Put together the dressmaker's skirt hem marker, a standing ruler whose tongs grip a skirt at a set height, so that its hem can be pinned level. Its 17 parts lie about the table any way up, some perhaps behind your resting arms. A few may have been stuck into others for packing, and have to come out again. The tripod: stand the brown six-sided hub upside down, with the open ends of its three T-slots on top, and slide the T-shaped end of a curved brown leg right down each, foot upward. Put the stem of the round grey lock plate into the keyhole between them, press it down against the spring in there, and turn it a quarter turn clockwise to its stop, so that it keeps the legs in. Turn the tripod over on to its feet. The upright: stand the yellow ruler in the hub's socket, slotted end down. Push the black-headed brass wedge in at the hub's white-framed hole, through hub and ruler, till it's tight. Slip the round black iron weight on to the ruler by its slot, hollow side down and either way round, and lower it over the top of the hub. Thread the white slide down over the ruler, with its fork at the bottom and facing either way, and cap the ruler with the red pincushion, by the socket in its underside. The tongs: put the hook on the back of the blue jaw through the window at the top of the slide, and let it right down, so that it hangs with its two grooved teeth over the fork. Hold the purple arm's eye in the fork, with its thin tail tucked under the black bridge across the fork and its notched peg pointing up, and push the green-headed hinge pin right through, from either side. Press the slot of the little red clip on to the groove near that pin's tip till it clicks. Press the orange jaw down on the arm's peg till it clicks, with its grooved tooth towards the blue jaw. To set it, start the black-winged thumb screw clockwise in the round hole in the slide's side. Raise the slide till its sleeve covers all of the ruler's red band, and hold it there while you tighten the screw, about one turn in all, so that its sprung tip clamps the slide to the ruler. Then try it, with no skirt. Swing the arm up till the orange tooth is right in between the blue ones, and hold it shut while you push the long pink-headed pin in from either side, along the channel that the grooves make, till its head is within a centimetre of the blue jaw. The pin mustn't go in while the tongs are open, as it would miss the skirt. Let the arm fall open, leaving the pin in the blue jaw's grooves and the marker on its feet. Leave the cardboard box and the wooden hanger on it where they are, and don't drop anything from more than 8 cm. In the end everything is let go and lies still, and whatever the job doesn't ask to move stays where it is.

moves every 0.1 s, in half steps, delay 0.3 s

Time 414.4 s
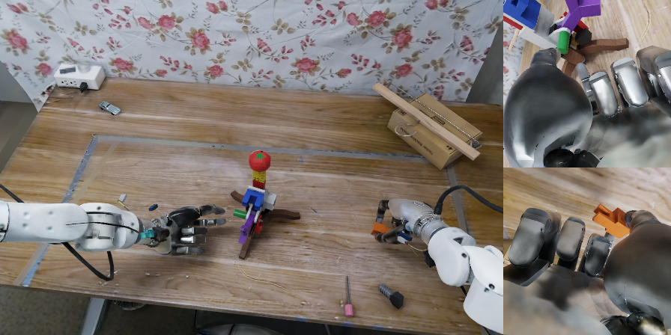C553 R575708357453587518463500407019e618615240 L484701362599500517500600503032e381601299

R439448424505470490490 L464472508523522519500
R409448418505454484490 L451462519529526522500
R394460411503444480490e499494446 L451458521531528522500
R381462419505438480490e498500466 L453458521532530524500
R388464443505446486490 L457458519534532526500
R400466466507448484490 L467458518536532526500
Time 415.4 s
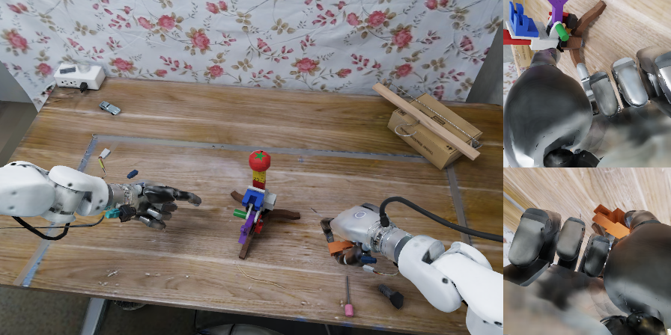C553 R540693334470595498531508405019e619610237 L470688365592534481479584550032e377588295

R378446510515436483490e455624587 L522484507534534526500
R377446520515438483490e441612612 L534492504534536526500e519484523
R385450527515444487490 L542496499534536526500e526486528
R398464537513448487490 L554498499534534526500
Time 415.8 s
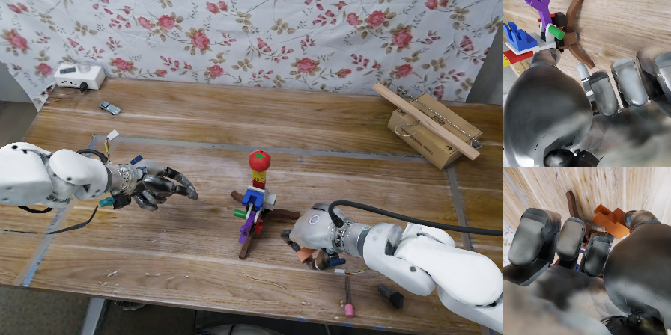C553 R525689331482598494560506420019e616620246 L470685367579554472479567571032e378583296

R406476540511450485490 L560502496532536526500
R427490555509460487490 L568502498532538526500
R446502568507470492490 L570504500534536526500
R475504546504486496490 L548502495519522515500
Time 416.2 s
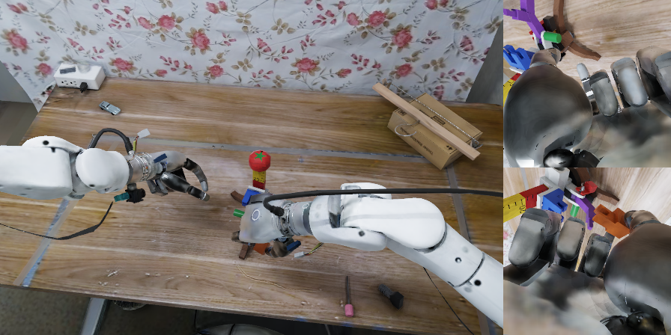C553 R504683333496600496586502450019e604636268 L477685368559575471488544589032e383580301

R489496519 L521502491504508504500
R496498502 L502502498
R496500500
hold
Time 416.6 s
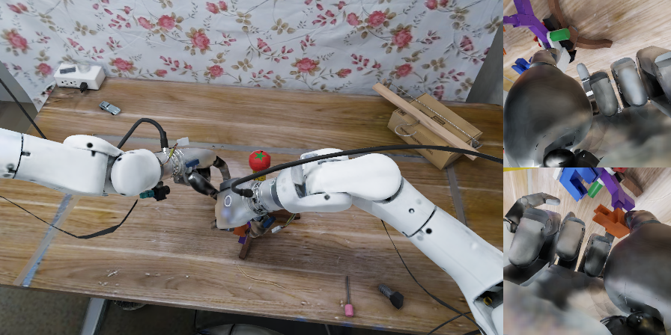C553 R496684343502600500594498465019e594636283 L487685368543587475501527596032e392576309

hold
hold
hold
hold
hold
